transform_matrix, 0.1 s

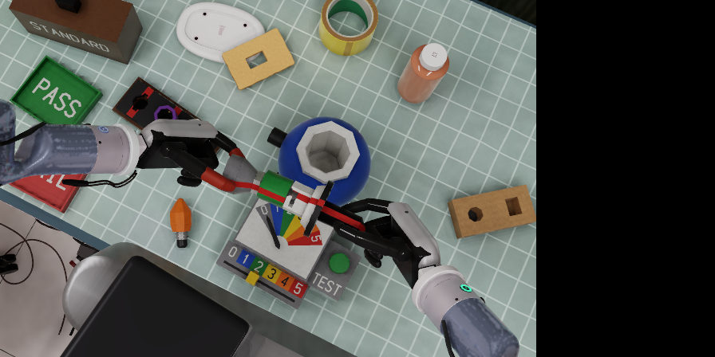R 391 -54 294, -5 100 2, 70 4 -71, 25, tips -13 72 145, -28 112 142, -27 76 81, -46 83 80, -63 89 75. L 379 91 287, 10 -99 8, 65 0 -76, 45, tips 13 61 145, 28 122 143, 26 80 79, 43 81 74, 61 89 69. Camera 230 -36 1109, 19 10 -98, 47 -88 0
right matrix: 0.714 0.699 -0.047 0.391 0.022 0.045 0.999 -0.054 0.700 -0.714 0.017 0.294; gripper: 0.025; thumb: -0.013 0.072 0.145; index: -0.028 0.112 0.142; middle: -0.027 0.076 0.081; ring: -0.046 0.083 0.080; little: -0.063 0.089 0.075
left matrix: -0.752 0.652 0.099 0.379 -0.129 0.001 -0.992 0.091 -0.646 -0.758 0.083 0.287; gripper: 0.045; thumb: 0.013 0.061 0.145; index: 0.028 0.122 0.143; middle: 0.026 0.080 0.079; ring: 0.043 0.081 0.074; little: 0.061 0.089 0.069

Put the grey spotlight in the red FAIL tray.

right matrix: 0.714 0.699 -0.047 0.391 0.023 0.044 0.999 -0.054 0.700 -0.714 0.016 0.294; gripper: 0.000
left matrix: -0.751 0.652 0.101 0.379 -0.130 0.003 -0.991 0.091 -0.647 -0.758 0.083 0.287; gripper: 0.000; thumb: 0.014 0.061 0.145
